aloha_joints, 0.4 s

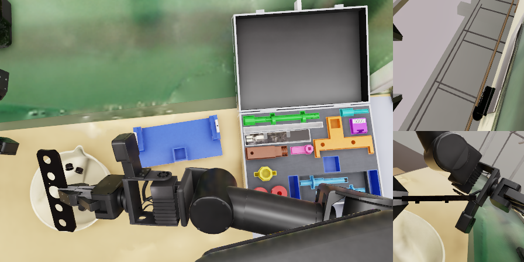R joints -8 -2 66 -85 -66 14 -5, 235 306 161, 25 93 -26, 42 -35 -84, 3. L joints -19 55 -55 -58 -85 33 54, 507 402 206, 82 -57 9, 56 75 -35, 62. Camera 190 50 904, 15 -3 -99, -22 -98 0
[-0.331, 0.963, -0.956, -1.014, -1.485, 0.569, 0.935, 0.58, -0.146, -0.027, 1.152, -1.490, -1.154, 0.242, -0.080, 0.03]

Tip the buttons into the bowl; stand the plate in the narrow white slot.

[-0.331, 0.963, -0.956, -1.014, -1.485, 0.569, 0.935, 0.58, -0.099, -0.002, 1.088, -1.476, -1.393, 0.263, -0.131, 0.00]
